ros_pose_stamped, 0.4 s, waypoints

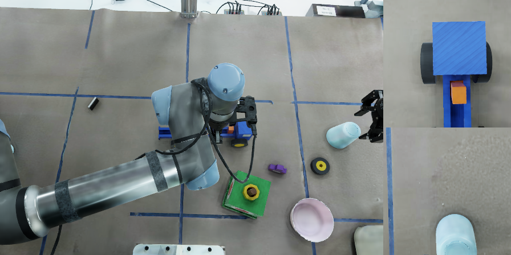R 469 -531 118, 0 0 -100, -100 2 0, 70. L 463 -96 60, 1 0 -100, -100 -5 -1, 51. Camera 195 -22 807, 35 0 -94, 2 -100 1
right_pose: {position: {x: 0.4687, y: -0.5308, z: 0.1178}, orientation: {x: -0.700, y: 0.715, z: 0.000, w: 0.002}}
right_gripper: {position: 0.0700}
left_pose: {position: {x: 0.4625, y: -0.0955, z: 0.0604}, orientation: {x: -0.723, y: 0.690, z: -0.005, w: 0.002}}
left_gripper: {position: 0.0506}

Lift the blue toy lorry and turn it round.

right_pose: {position: {x: 0.4688, y: -0.5308, z: 0.1179}, orientation: {x: -0.699, y: 0.715, z: 0.000, w: 0.002}}
right_gripper: {position: 0.0695}
left_pose: {position: {x: 0.4631, y: -0.0944, z: 0.0420}, orientation: {x: -0.723, y: 0.690, z: -0.005, w: 0.002}}
left_gripper: {position: 0.0496}
